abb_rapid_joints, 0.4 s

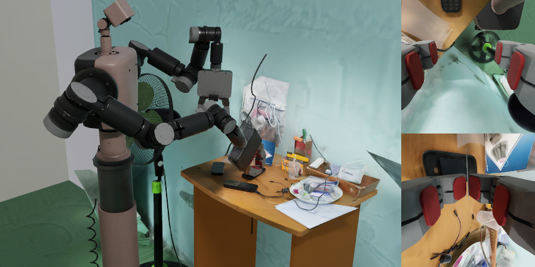R joints -40 111 -136 43 45 -48 73, 578 86 43, 28 69 -66, 47 51 72, 10. L joints -153 -99 128 -92 -53 141 19, 370 280 136, -4 1 -100, -100 4 4, 106. Camera 530 -1713 842, -10 93 -34, 99 11 0
T_ROB_R: MoveAbsJ [-39.6,111.4,-135.8,42.8,45.0,-48.3,72.5], vmax, fine, tool0;
T_ROB_R: g_MoveTo 10.4;
T_ROB_L: MoveAbsJ [-152.6,-99.0,128.4,-92.3,-52.8,140.8,19.3], vmax, fine, tool0;
T_ROB_L: g_MoveTo 105.8;

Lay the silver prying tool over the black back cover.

T_ROB_R: MoveAbsJ [-39.3,110.3,-139.6,41.5,49.2,-45.7,72.3], vmax, fine, tool0;
T_ROB_R: g_MoveTo 20.2;
T_ROB_L: g_MoveTo 105.6;
